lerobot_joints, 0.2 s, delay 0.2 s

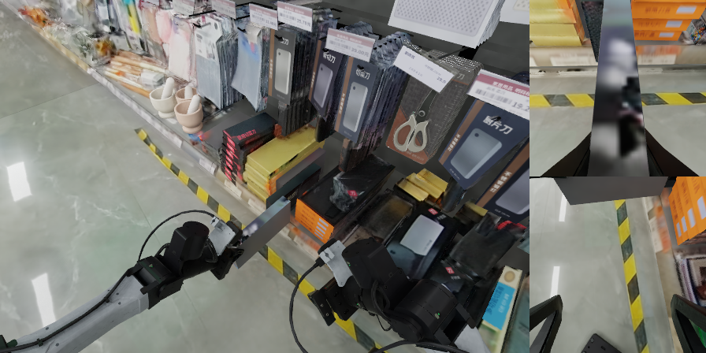R joints 34 48 71 -75 0 0, 162 -203 270, 51 34 -79, 56 -83 0, 98. L joints -43 81 62 -17 5 4, 298 7 209, 52 -62 -59, -76 -65 1, 31. Camera -77 -56 886, 68 -4 -73, -8 -100 -2
{"right_j1.pos": 33.8, "right_j2.pos": 47.7, "right_j3.pos": 70.7, "right_j4.pos": -75.1, "right_j5.pos": -0.1, "right_j6.pos": -0.4, "right_grip.pos": 100, "left_j1.pos": -43.1, "left_j2.pos": 81.0, "left_j3.pos": 61.8, "left_j4.pos": -16.9, "left_j5.pos": 5.2, "left_j6.pos": 3.6, "left_grip.pos": 31}

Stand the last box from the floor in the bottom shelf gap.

{"right_j1.pos": 33.8, "right_j2.pos": 47.7, "right_j3.pos": 70.7, "right_j4.pos": -75.1, "right_j5.pos": -0.1, "right_j6.pos": -0.4, "right_grip.pos": 100, "left_j1.pos": -43.5, "left_j2.pos": 90.2, "left_j3.pos": 71.0, "left_j4.pos": -15.5, "left_j5.pos": 4.5, "left_j6.pos": 3.1, "left_grip.pos": 0}
